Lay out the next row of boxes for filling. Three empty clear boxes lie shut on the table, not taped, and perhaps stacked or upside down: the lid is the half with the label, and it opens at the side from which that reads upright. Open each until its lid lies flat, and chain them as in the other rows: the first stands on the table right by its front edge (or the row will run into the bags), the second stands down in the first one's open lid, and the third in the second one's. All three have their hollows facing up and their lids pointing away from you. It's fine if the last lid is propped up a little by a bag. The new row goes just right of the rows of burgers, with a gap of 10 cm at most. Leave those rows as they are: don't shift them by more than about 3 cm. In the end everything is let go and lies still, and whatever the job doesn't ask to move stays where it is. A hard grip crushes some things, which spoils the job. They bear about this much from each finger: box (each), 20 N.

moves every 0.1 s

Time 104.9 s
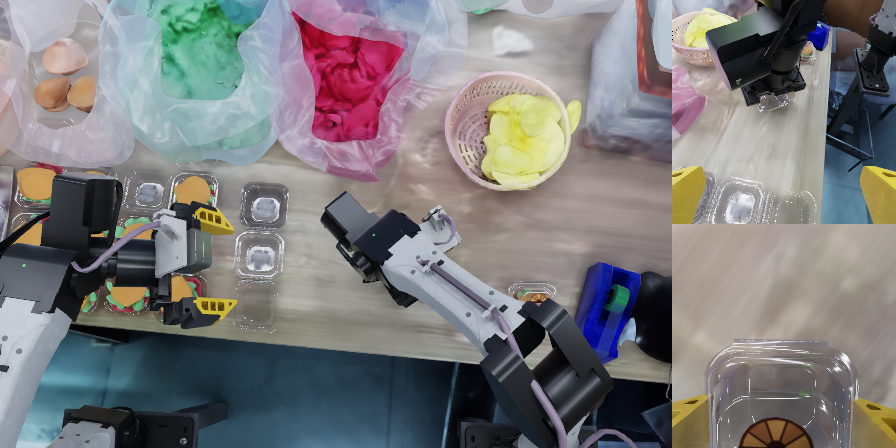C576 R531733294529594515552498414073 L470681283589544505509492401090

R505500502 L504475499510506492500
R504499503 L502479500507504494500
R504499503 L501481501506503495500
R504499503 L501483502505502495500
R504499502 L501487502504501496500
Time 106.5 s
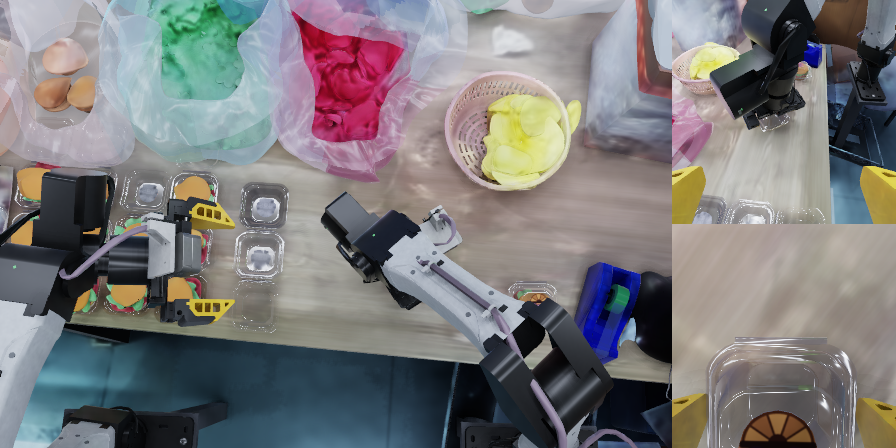C576 R531733295530594516551499414088 L471675283593537504505499400090

R500500501500500500511
hold
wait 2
R500485501
R499470501
R497465503496485500500
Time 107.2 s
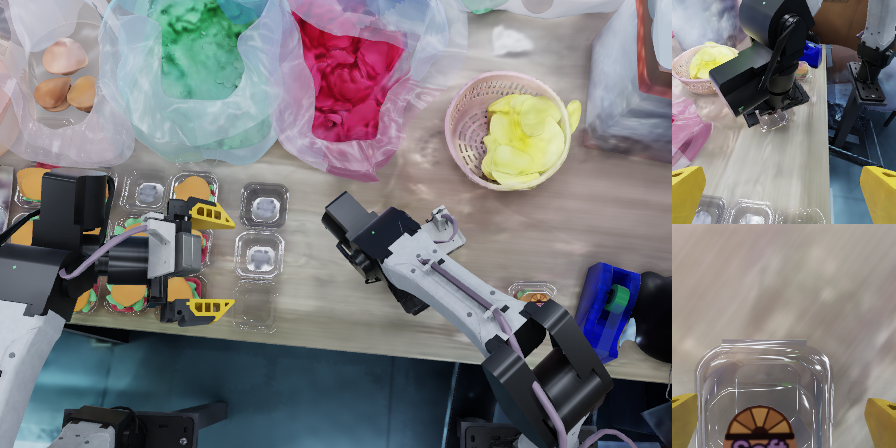C576 R533730293533594513552493415093 L471675283593537504505499400090

R493466507492470501500
R495473505487453501500
R493479503483443501500
R493483501481436502500
R492485500480433502500
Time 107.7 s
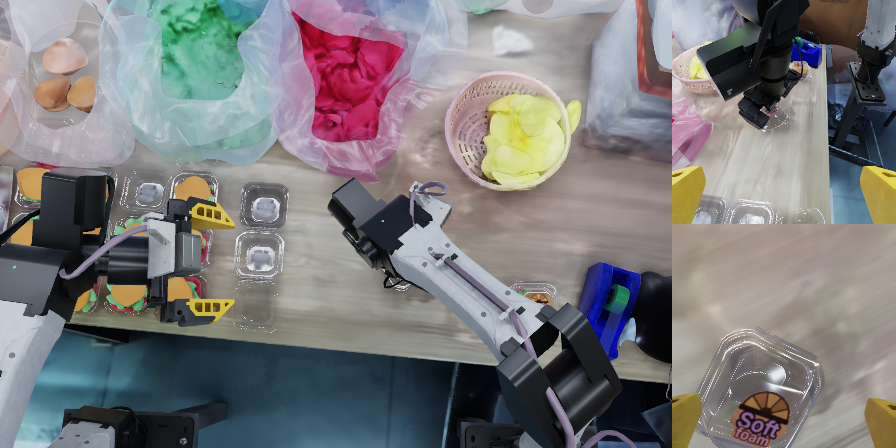C576 R534726294529595511588478458093 L471675283593537504505499400090

R492485500480431503500
R491485500481430504500
R490484500483429505500
R490482501484428506500
R489482501485428507500
